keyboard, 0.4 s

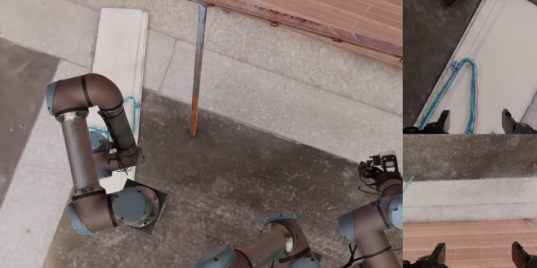R 529 1470 134, 16 89 43, -93 -1 37, 88. L -433 2297 297, 0 100 0, -91 0 -41, 71. Camera 2508, 0 99 16, 100 0 0

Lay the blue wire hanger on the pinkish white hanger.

L> f1 w1 z17
